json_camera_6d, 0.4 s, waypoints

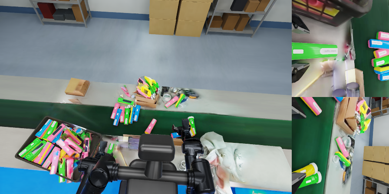R 280 229 1327, -7 -34 94, 100 -7 5, 107. L -311 457 1290, 7 9 99, 98 15 -8, 66. Camera 1388, 2 -57 -82
{"right": {"position": [0.280, 0.229, 1.327], "rotation": [-0.047, -0.938, -0.343, 0.997, -0.067, 0.047], "gripper": 0.107}, "left": {"position": [-0.311, 0.457, 1.290], "rotation": [0.158, -0.985, 0.074, 0.985, 0.152, -0.084], "gripper": 0.066}}

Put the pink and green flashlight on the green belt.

{"right": {"position": [0.280, 0.229, 1.327], "rotation": [-0.047, -0.938, -0.343, 0.997, -0.067, 0.047], "gripper": 0.107}, "left": {"position": [-0.302, 0.468, 1.328], "rotation": [0.158, -0.985, 0.074, 0.985, 0.151, -0.085], "gripper": 0.066}}
